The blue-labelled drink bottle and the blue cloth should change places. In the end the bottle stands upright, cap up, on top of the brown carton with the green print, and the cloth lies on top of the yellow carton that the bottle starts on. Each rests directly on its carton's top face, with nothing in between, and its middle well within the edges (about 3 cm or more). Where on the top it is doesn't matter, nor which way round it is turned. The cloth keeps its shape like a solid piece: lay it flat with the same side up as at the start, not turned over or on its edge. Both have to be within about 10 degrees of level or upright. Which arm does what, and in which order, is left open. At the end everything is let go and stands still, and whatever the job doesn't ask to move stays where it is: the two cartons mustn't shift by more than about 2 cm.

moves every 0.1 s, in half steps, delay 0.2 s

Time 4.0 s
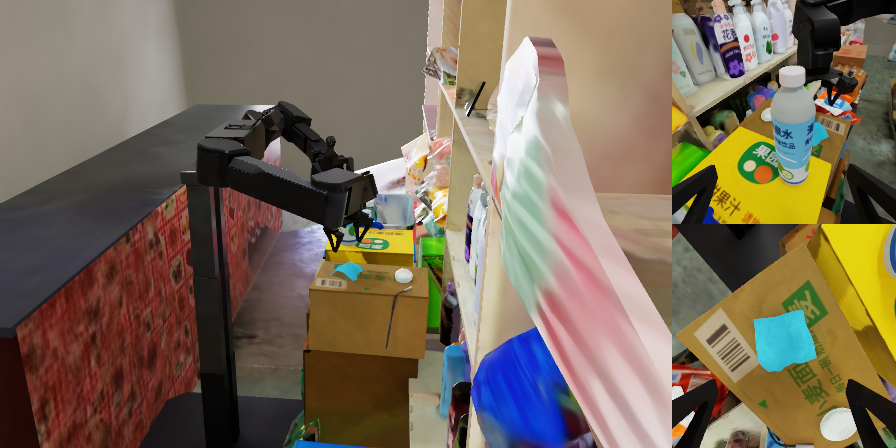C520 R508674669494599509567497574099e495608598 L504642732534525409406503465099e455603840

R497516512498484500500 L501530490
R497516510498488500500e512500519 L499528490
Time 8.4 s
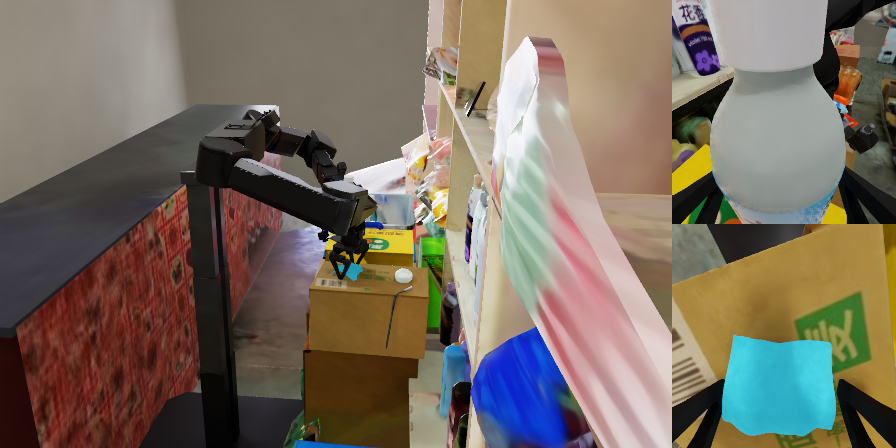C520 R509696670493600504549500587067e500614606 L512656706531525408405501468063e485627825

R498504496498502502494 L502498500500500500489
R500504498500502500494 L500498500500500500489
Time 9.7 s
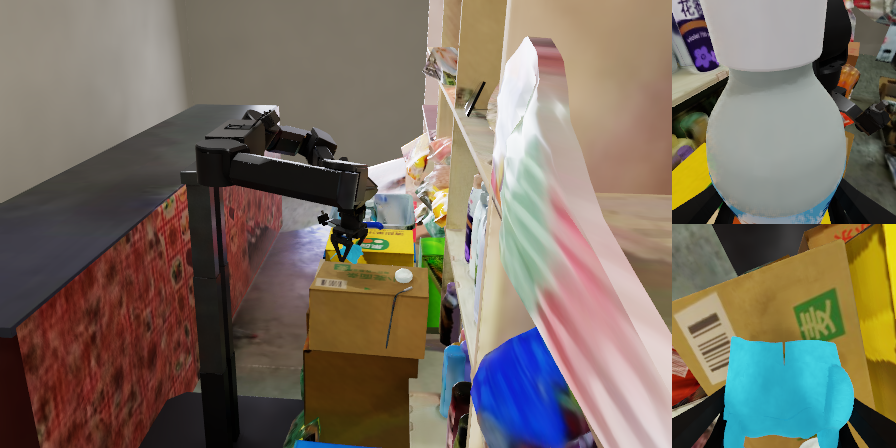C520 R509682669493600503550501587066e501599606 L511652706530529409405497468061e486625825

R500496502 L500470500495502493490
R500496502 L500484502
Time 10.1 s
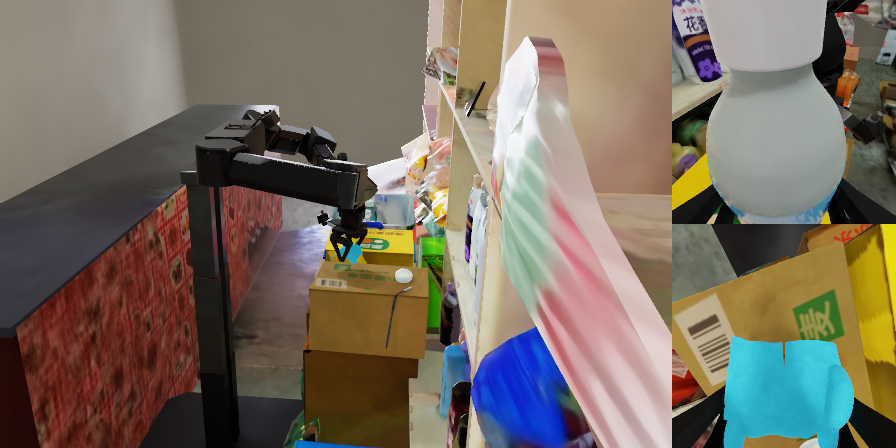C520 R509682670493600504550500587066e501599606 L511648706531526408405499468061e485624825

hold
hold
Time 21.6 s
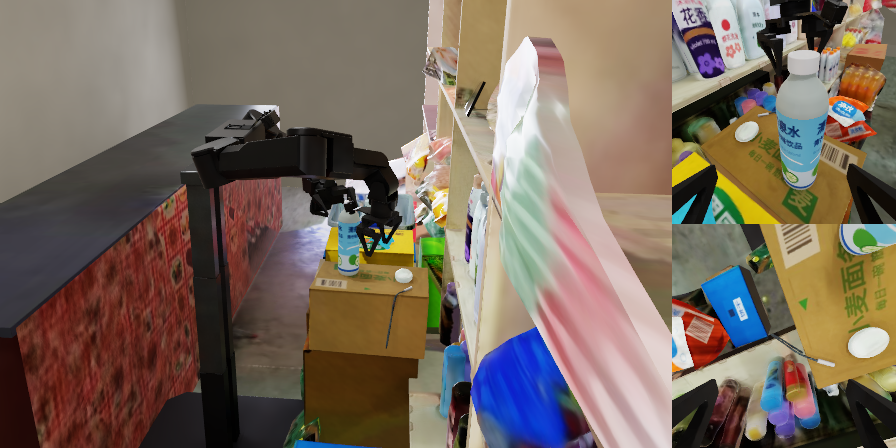C520 R528660632493600505550499587099e482576591 L505652697550526417414503449099e494644809

L481492506489496511500
L506490497
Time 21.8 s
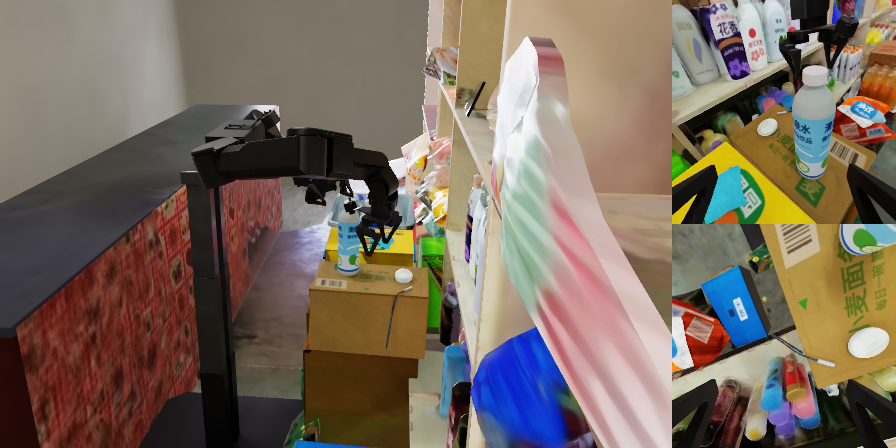C520 R528660632493600505550499587099e482576591 L500648702554527421417500444099e489650811

L507492495
L507494495
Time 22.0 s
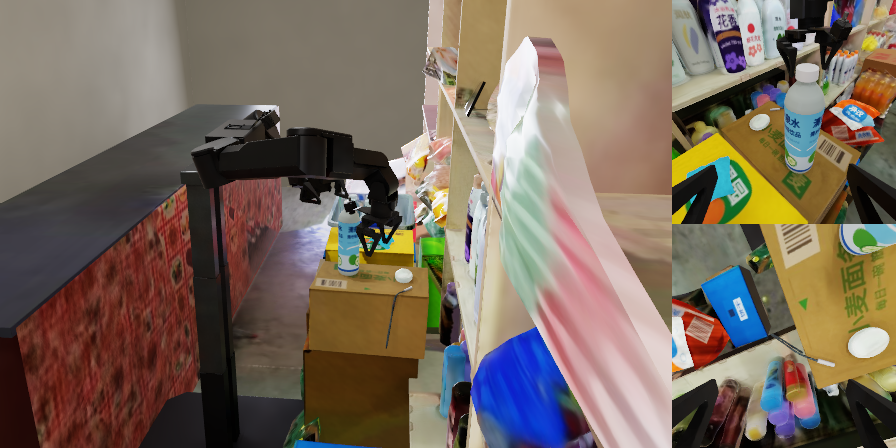C520 R528660632493600505550499587099e482576591 L500648702555527421418501443099e486653811

L506498495
hold
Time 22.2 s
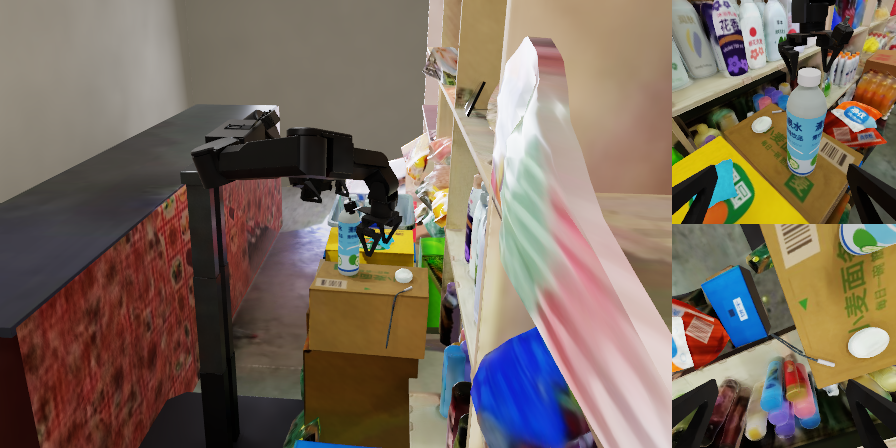C520 R528660632493600505550499587099e482576591 L500647702555526421418501443099e486653811

hold
L504502500
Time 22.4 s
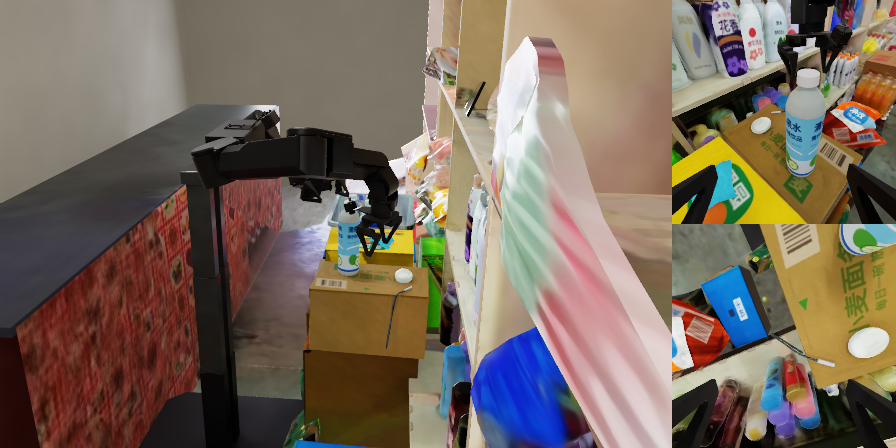C520 R528660632493600505550499587099e482576591 L500647702555526420418501443099e486653811

hold
hold
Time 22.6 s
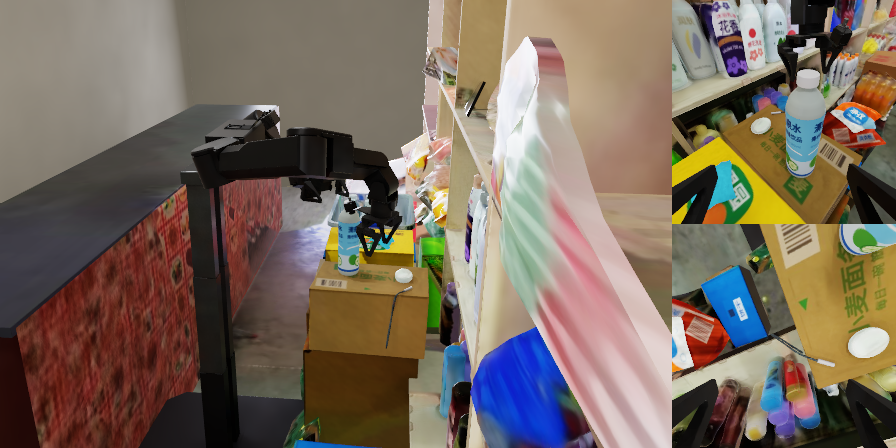C520 R528660632493600505550499587099e482576591 L500647702555526421418501443099e486654811

hold
hold
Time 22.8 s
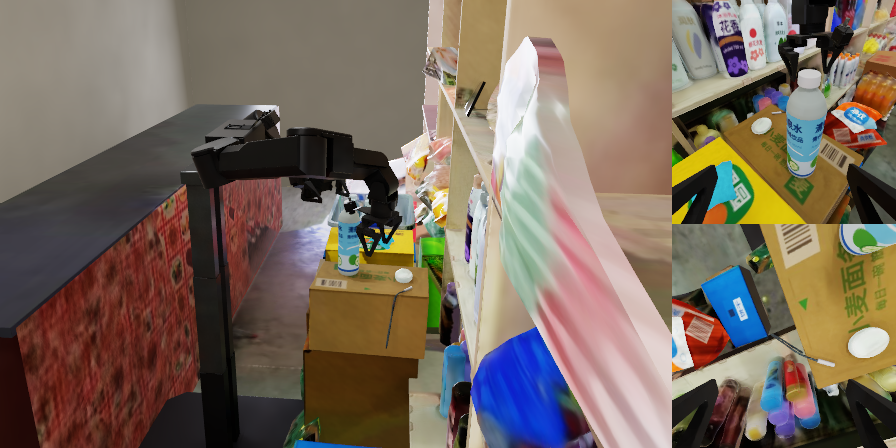C520 R528660632493600505550499587099e482576591 L500647702555526421418501443099e486654811

hold
hold
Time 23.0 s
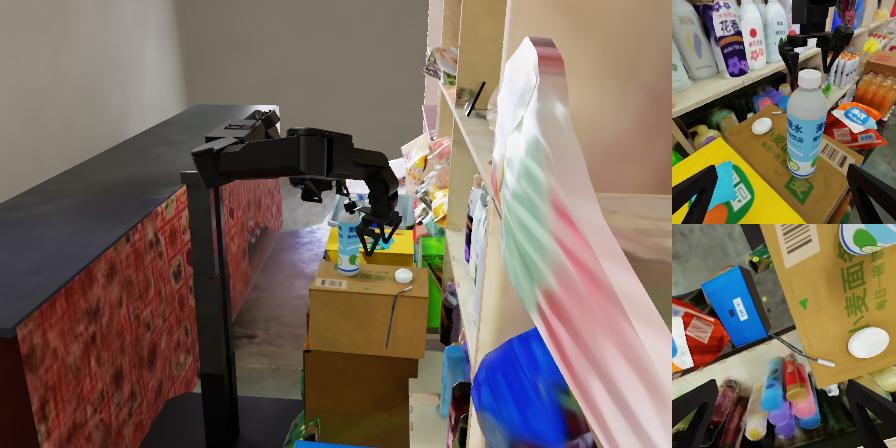C520 R528660632493600505550499587099e482576591 L501647702555526421418501443099e486654811

hold
hold
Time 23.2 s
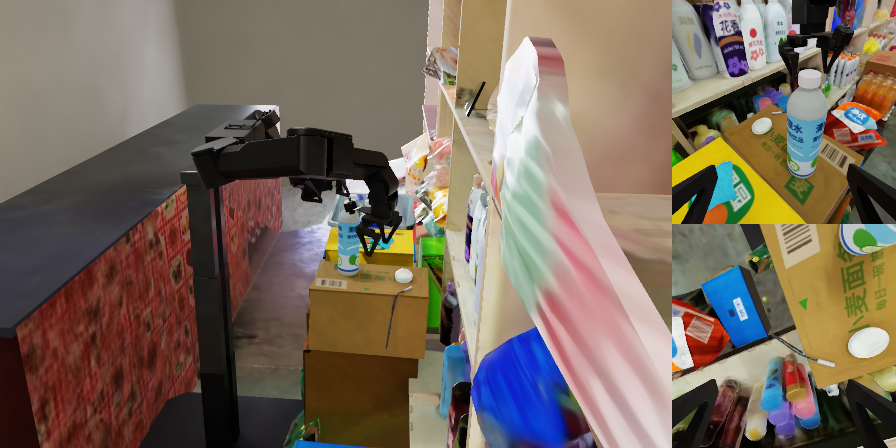C520 R528660632493600505550499587099e482576591 L501647702555526421418501443099e486654811

hold
hold
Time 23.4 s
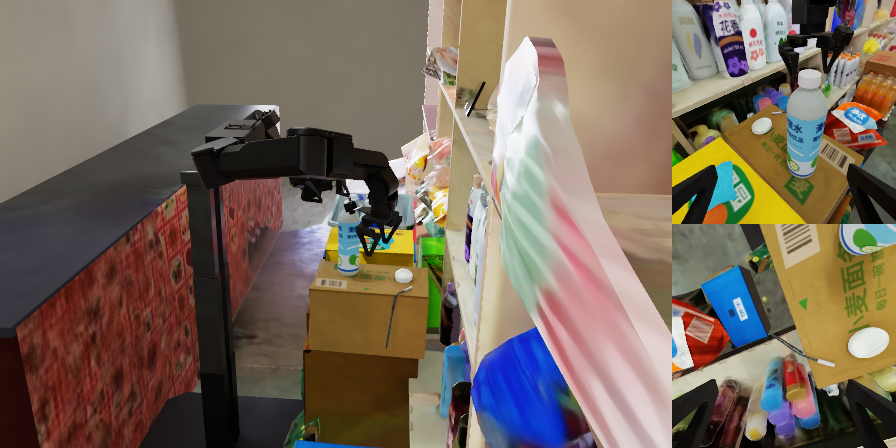C520 R528660632493600505550499587099e482576591 L501647702555526421418501443099e486654811

hold
hold
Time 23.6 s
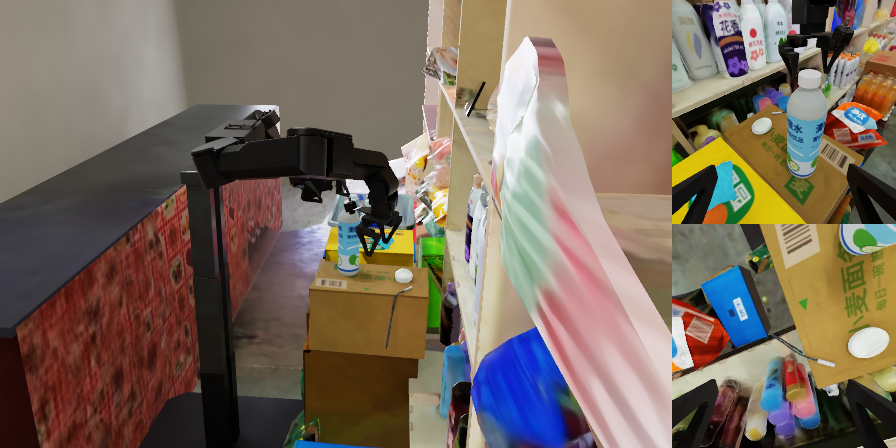C520 R528660632493600505550499587099e482576591 L501647702555526421418501443099e486654811

hold
hold
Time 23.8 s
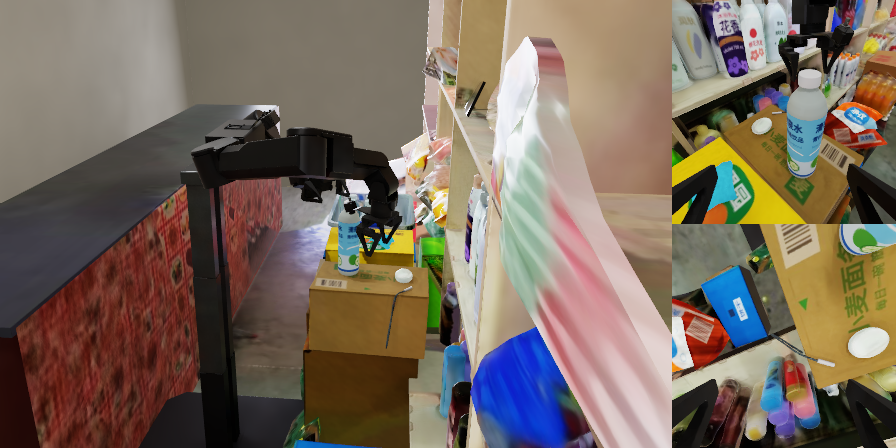C520 R528660632493600505550499587099e482576591 L501647702555526421418501443099e486654811

done
